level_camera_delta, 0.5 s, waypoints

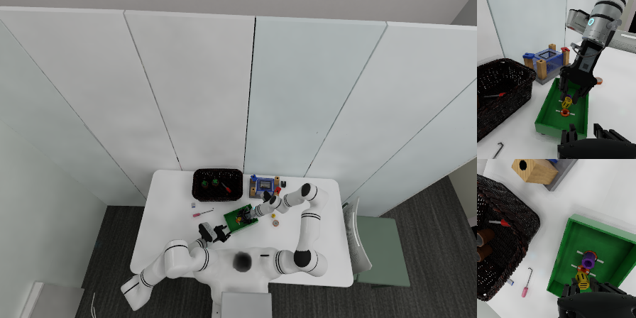R 29 1381 419, -52 85 5, 58 40 -71, 20. L -43 1351 344, 62 61 50, 63 0 -78, 29. Camera 1462, 1 86 50, 100 -1 0

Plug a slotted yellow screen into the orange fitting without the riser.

R495508498497501500480 L500500500500500500499
